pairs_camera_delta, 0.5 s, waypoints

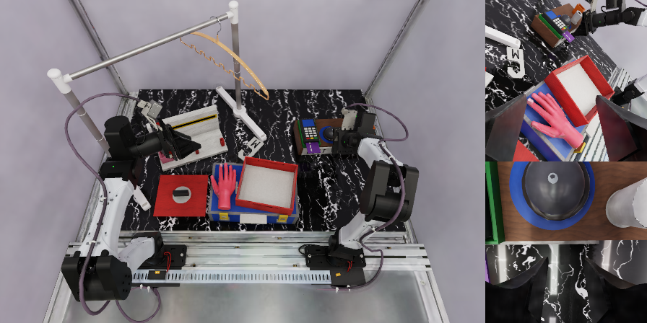R 382 -51 1041, -2 -13 99, 100 -5 2, 40. L -155 -61 784, 84 -38 38, 51 33 -80, 78. Camera 947, 0 -50 -86

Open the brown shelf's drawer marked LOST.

R: position x=+0 y=+14 z=+30 rotation rx=-2.1 ry=-0.1 rz=+0.0 grip=+1 | L: position x=+0 y=+0 z=+0 rotation rx=-0.2 ry=+0.0 rz=+0.0 grip=-1
